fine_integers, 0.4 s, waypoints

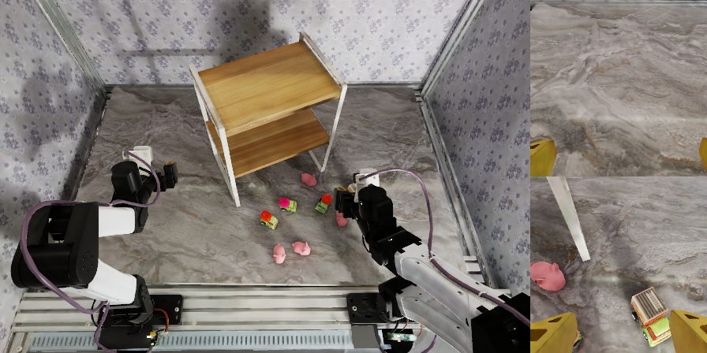R 285 -237 92, 86 5 -51, 6 -100 0, 57. L 380 321 69, 89 2 -45, 4 -100 2, 93. Camera -112 -4 852, 50 0 -86, -1 -100 -1
28468,-23738,9193,-26989,-741,-15467,5706,37961,32091,6920,-26741,-658,-16414,9300

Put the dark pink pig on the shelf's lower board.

18637,-21814,8381,-28191,420,-14249,5657,37961,32091,6921,-26741,-658,-16415,9300
